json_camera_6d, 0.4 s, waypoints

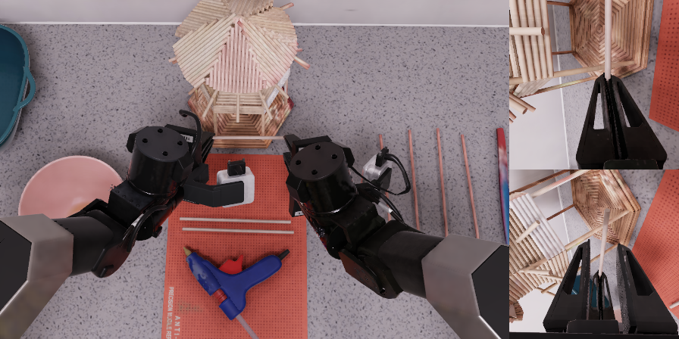R 49 -26 803, -28 -52 81, -1 84 54, 20. L -66 -40 830, 36 -50 79, -1 84 54, 3. Camera 857, 2 -30 -95
{"right": {"position": [0.049, -0.026, 0.803], "rotation": [0.960, -0.145, 0.241, -0.008, 0.843, 0.538], "gripper": 0.020}, "left": {"position": [-0.066, -0.040, 0.830], "rotation": [0.932, 0.206, -0.300, -0.013, 0.844, 0.537], "gripper": 0.003}}

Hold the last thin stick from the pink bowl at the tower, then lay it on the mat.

{"right": {"position": [0.046, -0.030, 0.816], "rotation": [0.960, -0.145, 0.240, -0.007, 0.843, 0.537], "gripper": 0.020}, "left": {"position": [-0.066, -0.040, 0.830], "rotation": [0.931, 0.208, -0.299, -0.015, 0.843, 0.538], "gripper": 0.000}}
